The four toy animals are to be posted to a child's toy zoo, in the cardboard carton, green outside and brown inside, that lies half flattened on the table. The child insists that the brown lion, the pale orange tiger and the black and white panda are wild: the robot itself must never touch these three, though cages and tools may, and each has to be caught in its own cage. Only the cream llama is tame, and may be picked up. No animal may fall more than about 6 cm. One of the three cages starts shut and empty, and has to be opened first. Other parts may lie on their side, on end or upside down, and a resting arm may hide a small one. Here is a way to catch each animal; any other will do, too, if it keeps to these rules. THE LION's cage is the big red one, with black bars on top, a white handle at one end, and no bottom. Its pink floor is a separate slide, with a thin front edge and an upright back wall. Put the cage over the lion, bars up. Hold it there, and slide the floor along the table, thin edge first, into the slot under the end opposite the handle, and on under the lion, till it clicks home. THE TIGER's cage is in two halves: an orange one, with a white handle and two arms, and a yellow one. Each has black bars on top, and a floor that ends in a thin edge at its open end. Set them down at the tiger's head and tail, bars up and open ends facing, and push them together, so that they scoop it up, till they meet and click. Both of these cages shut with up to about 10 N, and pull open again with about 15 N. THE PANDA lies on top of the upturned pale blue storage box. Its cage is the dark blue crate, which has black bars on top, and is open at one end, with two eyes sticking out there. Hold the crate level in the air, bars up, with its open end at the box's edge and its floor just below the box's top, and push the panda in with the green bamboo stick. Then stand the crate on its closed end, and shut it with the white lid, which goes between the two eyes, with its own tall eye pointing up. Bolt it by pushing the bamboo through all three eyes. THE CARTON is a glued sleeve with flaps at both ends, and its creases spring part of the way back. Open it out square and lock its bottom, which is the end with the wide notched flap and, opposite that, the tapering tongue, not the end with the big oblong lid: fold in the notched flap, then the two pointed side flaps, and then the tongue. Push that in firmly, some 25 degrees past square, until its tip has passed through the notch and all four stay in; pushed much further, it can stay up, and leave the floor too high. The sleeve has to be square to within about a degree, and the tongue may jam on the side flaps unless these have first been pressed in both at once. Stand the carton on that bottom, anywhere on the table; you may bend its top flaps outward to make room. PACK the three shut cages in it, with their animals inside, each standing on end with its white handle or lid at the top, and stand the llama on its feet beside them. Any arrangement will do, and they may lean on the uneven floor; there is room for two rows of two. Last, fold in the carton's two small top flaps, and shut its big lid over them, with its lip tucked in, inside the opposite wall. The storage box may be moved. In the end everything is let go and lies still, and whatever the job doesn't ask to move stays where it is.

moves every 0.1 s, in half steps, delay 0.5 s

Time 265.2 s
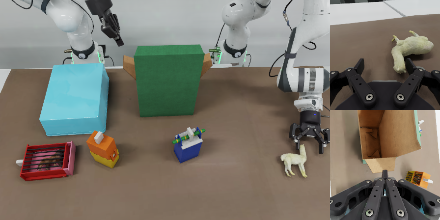C554 R464640420538588473494473404001e336608494 L645719355482534408402501519087e622599470

R484524440504472510538 L472496505
R484524422504466512525 L466494509500500500473
R488522416504462514513 L462492513500500500473
R490518426502466514500 L468492515500498500473e472486509
R488520418504466518500 L476488515498496498460e472486509
R486522414501462520500 L486486514498496498460
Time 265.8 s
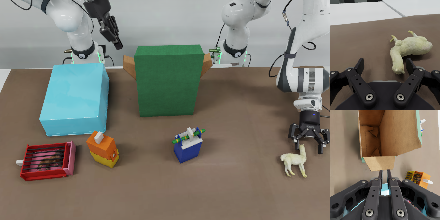C554 R462644416538589476500474404025e336609492 L643719355481534408402501520087e621599470

R488520420501468520500 L494482514498494500460
R488518420501468520500 L500452514498494500460
R488518422499470520500 L502420516498494500470
R486520422499468522500 L500394516498496498476
R488514434499476520500 L495402520498498498476
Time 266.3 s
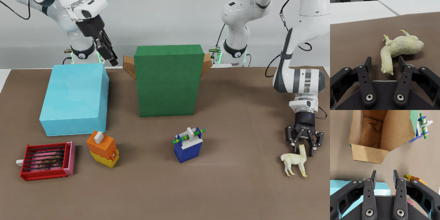C554 R459649404539591486522476405039e338611482 L638721355479535409403501523046e619599469

R488514434499474520500 L483398528500506490476
R486514430499472520500 L475400535500512484490
R482518424499468522500 L471398537501518480490
R486514436499476520500 L475416533500514484490
R486514434499474520500 L475414535500514482490
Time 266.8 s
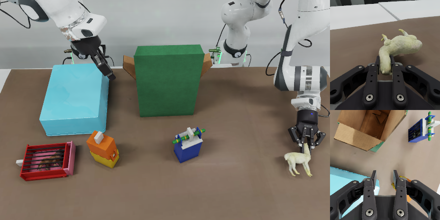C554 R457654393536593495540479411039e342613472 L639711353480534408403502522024e616596473

R484512434499472520500 L473412535501516480490
R478516425499468522500 L469404535501520476490
R482510438500474518500 L475418533500516482490
R482510438500474518500 L473414535499516480490
R482508436499472520500 L471414537499516478490
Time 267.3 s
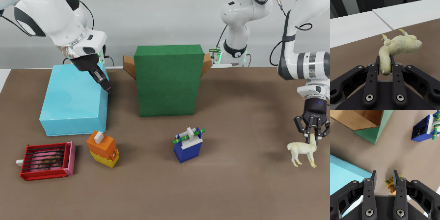C554 R455659383532595500554482418039e348614464 L636696355474536410406512532024e612590483

R478512429499468520500 L469406537499520476490
R481506442500474518500 L473422533500514482490
R484506440500474518500 L473416533499514480490
R482506440500470518500 L473414533499516478490
R478510433502466518500 L469408533499520476490
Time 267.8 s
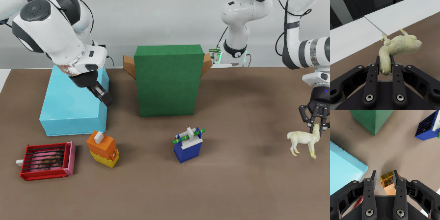C554 R453664372525597506568487428039e356616455 L632680357466540415415525546024e608585494

R481504446502474516500 L475422529498514482490
R483506444502474514500e577502464 L473414525496516482490
R483508442502470514500 L471410523497518480490
R480510433504466516500 L467402523497522478490
R483502446502472516500 L473416519496516482490
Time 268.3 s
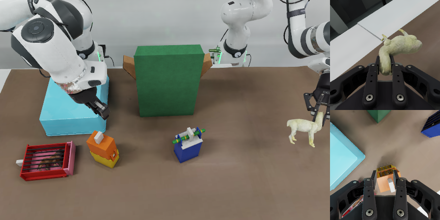C554 R450668362518598509579491439039e363618449 L629668360461545419424534555024e605583502

R493492466502482510500 L465418523496518482490
R498486484502490506500 L455422529497520478490
R496484494502492504500 L447418535497524476490
R492486496502494504500 L437420540497524476490
R494488498502494504500 L427426548497524476490
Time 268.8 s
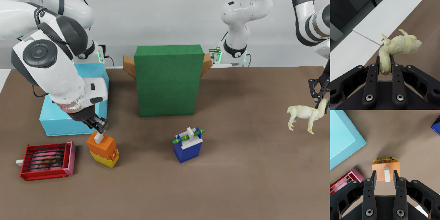C554 R447673352510599512588497452039e372620443 L625653363457550424436543564024e602582510

R496490498502494504500 L423434552497524476490
R498490498502494504500 L439450544496518482490
R502494498 L439454546496518482490
R502496498 L435456548497520480490
L425454554497522476490e455510557
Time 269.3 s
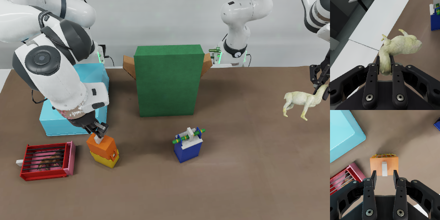C554 R447673350508599512589499454039e377621441 L615640367454557432455552573024e599582518

L437458544497516480490e459510549
L437456546497516480490
L437456548497518478490
L431452552497522476490
L443458543496516482490
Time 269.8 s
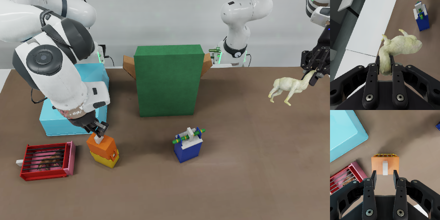C554 R447671350506599513590500456039e379621440 L603632374452562438473557578024e595583526

L441456544497518480490
L435456546497520478490
L427452548497522476490
L437458538496516482490
L435456540497518480490
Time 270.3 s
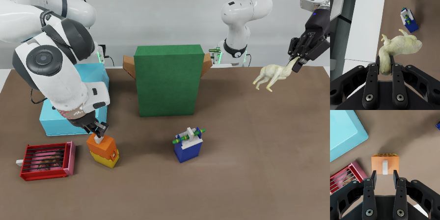C554 R447671350506599513590500456039e380621440 L593626380452567443488559580024e591584531

L431456544497520478490
L423452548497524476490e467514527
L435458538496518482490e469512521
L435458540497518480490
L437460540497520478490
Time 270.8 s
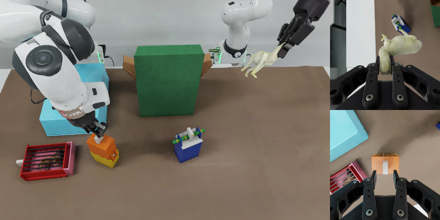C554 R447671349506599513590500456039e380621440 L583619386454572448505560580024e588585536

L429456544497522474490
L441462536497518480490
L437462538497518480490
L433460540497520478490
L425456546497524476490
